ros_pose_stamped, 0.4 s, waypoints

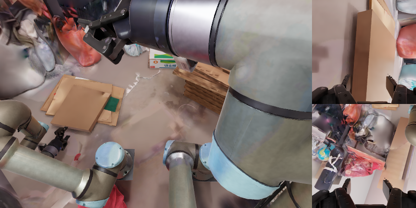R 85 127 1027, 57 76 -30, -81 46 -35, 60. L 213 594 96, 83 -6 -55, 55 -2 84, 65. Camera -181 31 1202, 49 -1 -87, 1 -100 1
right_pose: {position: {x: 0.0853, y: 0.1267, z: 1.0273}, orientation: {x: -0.492, y: 0.641, z: 0.161, w: 0.567}}
right_gripper: {position: 0.0596}
left_pose: {position: {x: 0.2129, y: 0.5937, z: 0.0958}, orientation: {x: 0.639, y: 0.604, z: 0.322, w: 0.350}}
left_gripper: {position: 0.0647}

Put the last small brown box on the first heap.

right_pose: {position: {x: 0.0853, y: 0.1267, z: 1.0272}, orientation: {x: -0.491, y: 0.641, z: 0.162, w: 0.567}}
left_pose: {position: {x: 0.2611, y: 0.5970, z: 0.0468}, orientation: {x: 0.618, y: 0.573, z: 0.362, w: 0.397}}
left_gripper: {position: 0.0643}
